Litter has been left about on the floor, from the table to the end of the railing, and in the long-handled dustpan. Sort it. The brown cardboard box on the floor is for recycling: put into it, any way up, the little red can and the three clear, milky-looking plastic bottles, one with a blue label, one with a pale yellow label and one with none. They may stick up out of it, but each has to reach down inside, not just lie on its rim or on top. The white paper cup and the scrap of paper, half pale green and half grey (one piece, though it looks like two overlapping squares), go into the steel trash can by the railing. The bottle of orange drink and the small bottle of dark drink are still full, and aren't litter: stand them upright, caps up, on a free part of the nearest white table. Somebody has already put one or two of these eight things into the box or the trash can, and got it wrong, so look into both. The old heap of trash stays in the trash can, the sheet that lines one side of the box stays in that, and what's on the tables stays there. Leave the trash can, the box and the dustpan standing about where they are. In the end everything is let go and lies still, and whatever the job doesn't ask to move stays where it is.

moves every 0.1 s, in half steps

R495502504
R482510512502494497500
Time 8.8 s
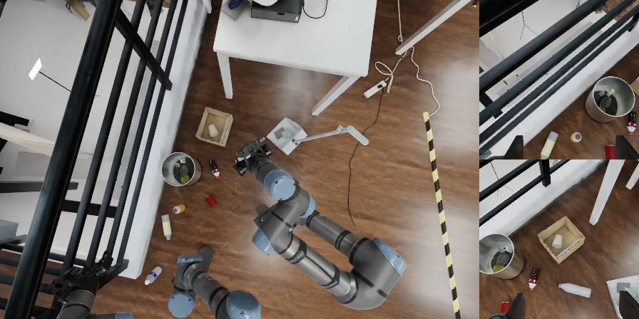C585 R504722277473588540582499557087 L364720178472587541582500558088

R462524527503488492500
R438544544505478489500
R411566562509468484500
R388590578509458480500
R368616588513450475500
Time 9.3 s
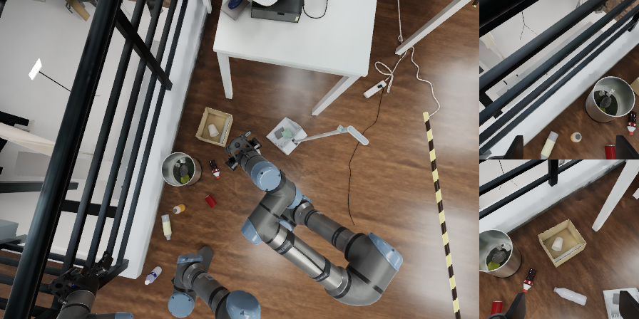C585 R494729284474588539574492567087 L364720178472587541582500558088

R353644595515442471500
R342674597516434467500
R378642574513448475500
R377664573514444473500
R377690568516438470500
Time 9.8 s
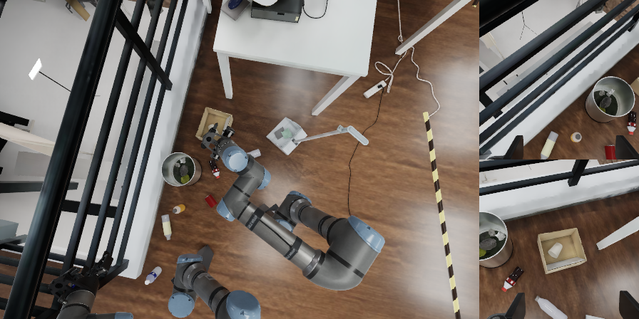C585 R473751297475589538549478584087 L364720178472587541582500558088

R371726566517428465500
R400688550513442470500
R407710543514436469500
R416732534516432467500
R422764524518422464500
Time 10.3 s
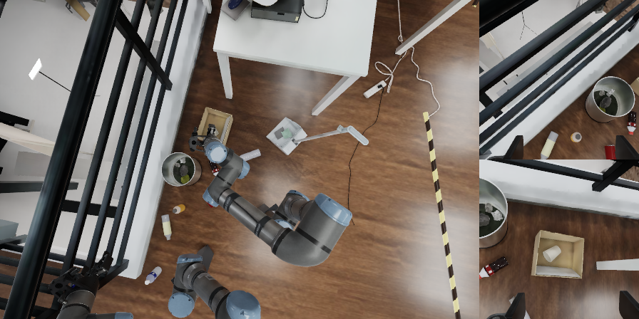C585 R457782305477590537514465593087 L364720178472587541582500558088

R443716516513438470500
R455730505514434469500
R470740494513430468500
R484760481515424464500
R494706481512438472500
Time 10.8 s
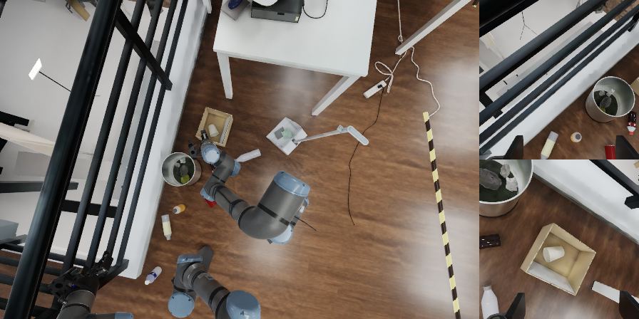C585 R450818306479591536474459588087 L364720178472587541582500558088

R508710471513436470500
R521706463513436470500
R534714455512432469500
R546714447513430468500
R556700444512432469500
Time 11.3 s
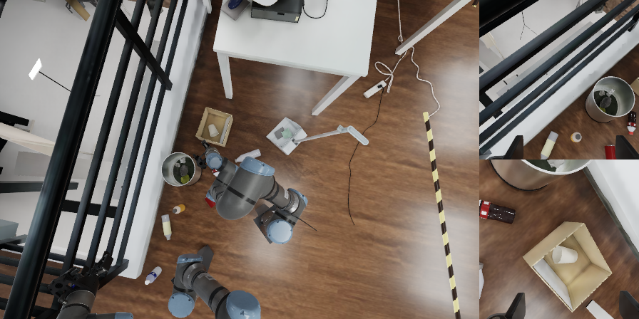C585 R453850300481592535440461570087 L364720178472587541582500558088

R562678443511436471500
R562652446510442475500
R557626452508450479500
R550598459507460483500
R539570471504472488500
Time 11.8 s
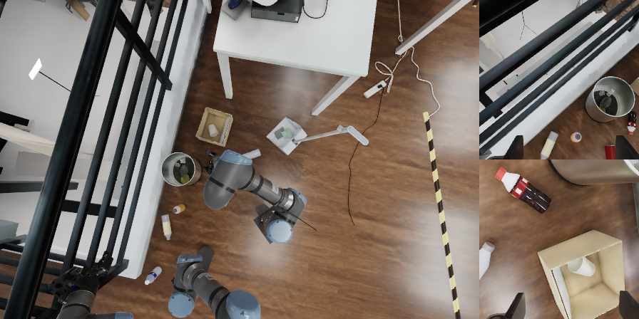C585 R461872293483592534418467548087 L364720178472587541582500558088

R525544481503482492500
R515524489501490496500
R509512494
R504506498
R501504498
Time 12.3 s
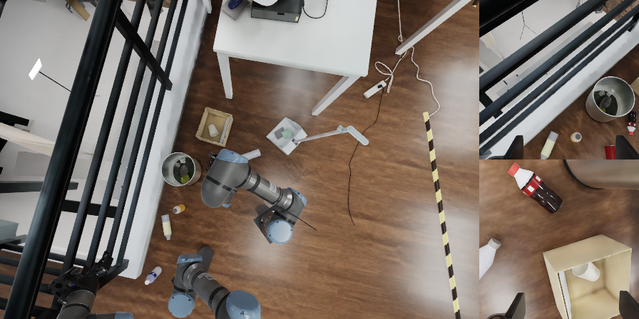C585 R464876291483593534415469542087 L364720178472587541582500558088

hold
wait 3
R492514497501496498500
R472550491503482492500
R446606477506460485500
R425670458508438474500
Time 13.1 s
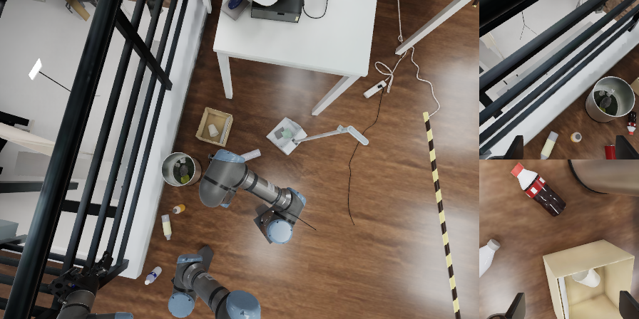C585 R461882290484593533411471536087 L364720178472587541582500558088

R414730435511418466500
R431696442511430471500
R442724426510422468500
R460740414511418466500
R473692430509434472500
